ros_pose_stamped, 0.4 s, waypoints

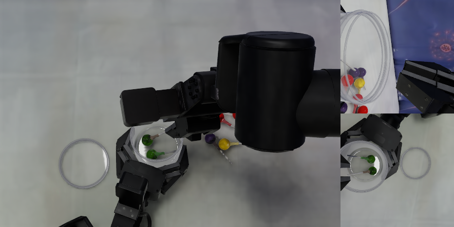R 354 -7 150, 4 32 -95, 99 14 9, 13. L 358 18 51, 91 -37 -18, -37 -93 0, 99. Camera 157 8 862, 29 -1 -96, -5 -100 0
right_pose: {position: {x: 0.3535, y: -0.0074, z: 0.1503}, orientation: {x: -0.643, y: -0.749, z: -0.137, w: 0.089}}
right_gripper: {position: 0.0131}
left_pose: {position: {x: 0.3581, y: 0.0183, z: 0.0510}, orientation: {x: 0.752, y: -0.147, z: 0.631, w: 0.121}}
left_gripper: {position: 0.0986}

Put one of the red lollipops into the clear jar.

right_pose: {position: {x: 0.3635, y: -0.0980, z: 0.1289}, orientation: {x: -0.703, y: -0.694, z: -0.132, w: 0.088}}
right_gripper: {position: 0.0147}
left_pose: {position: {x: 0.3583, y: 0.0183, z: 0.0511}, orientation: {x: 0.752, y: -0.147, z: 0.631, w: 0.121}}
left_gripper: {position: 0.0795}
